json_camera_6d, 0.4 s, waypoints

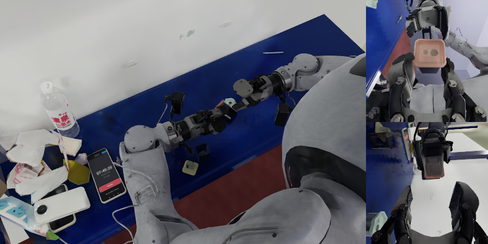R 156 -64 909, -89 39 -25, -3 -59 -80, 67. L 111 -18 876, 90 -34 26, 4 -53 -84, 42. Camera 868, 0 -56 -83
{"right": {"position": [0.156, -0.064, 0.909], "rotation": [0.464, 0.704, -0.538, -0.030, -0.594, -0.804], "gripper": 0.067}, "left": {"position": [0.111, -0.018, 0.876], "rotation": [-0.429, -0.774, 0.466, 0.044, -0.533, -0.845], "gripper": 0.042}}

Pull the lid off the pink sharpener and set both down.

{"right": {"position": [0.152, -0.064, 0.909], "rotation": [0.481, 0.726, -0.491, -0.005, -0.558, -0.830], "gripper": 0.068}, "left": {"position": [0.113, -0.017, 0.878], "rotation": [-0.414, -0.753, 0.512, 0.001, -0.563, -0.827], "gripper": 0.000}}
